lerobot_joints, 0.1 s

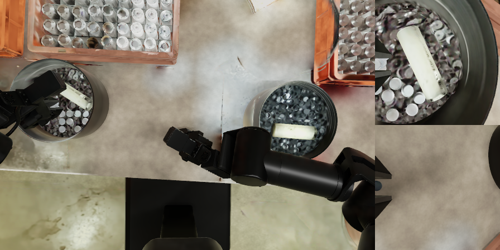R joints -30 -39 78 -120 -61 53 -29, 248 4 33, 25 44 -86, 87 -50 0, 23. L joints -12 73 -34 -124 22 66 -39, 334 351 114, 10 -14 -99, -85 -53 0, 17. Camera 301 15 867, -2 -4 -100, 1 -100 4
{"right_j1.pos": -30.2, "right_j2.pos": -39.4, "right_j3.pos": 78.2, "right_j4.pos": -119.7, "right_j5.pos": -60.5, "right_j6.pos": 52.7, "right_j7.pos": -28.6, "right_grip.pos": 22, "left_j1.pos": -12.2, "left_j2.pos": 72.5, "left_j3.pos": -34.5, "left_j4.pos": -124.3, "left_j5.pos": 22.3, "left_j6.pos": 66.2, "left_j7.pos": -39.3, "left_grip.pos": 16}

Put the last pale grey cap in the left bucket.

{"right_j1.pos": -30.2, "right_j2.pos": -39.4, "right_j3.pos": 78.3, "right_j4.pos": -119.6, "right_j5.pos": -60.3, "right_j6.pos": 52.6, "right_j7.pos": -28.5, "right_grip.pos": 21, "left_j1.pos": -12.2, "left_j2.pos": 72.5, "left_j3.pos": -34.5, "left_j4.pos": -124.3, "left_j5.pos": 22.2, "left_j6.pos": 66.3, "left_j7.pos": -39.3, "left_grip.pos": 13}
